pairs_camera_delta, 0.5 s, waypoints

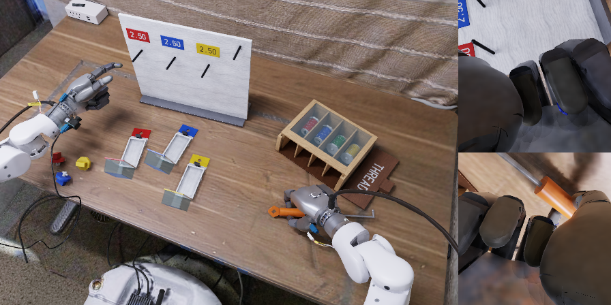R 157 158 949, -33 40 85, -6 89 -45, 18, tips -12 -154 232, -9 -176 232, 4 -138 136, 28 -137 128, 37 -151 114. L -313 -210 1007, 98 -15 -9, 1 -49 87, 95, tips -67 117 222, -70 226 219, -24 140 125, -1 144 121, 16 150 113. Camera 901, 0 -55 -84

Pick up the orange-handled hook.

R: position x=-2 y=-1 z=+10 rotation rx=+0.6 ry=-0.7 rz=-1.2 grip=-18 index index_x=+0 index_y=+0 index_z=+0
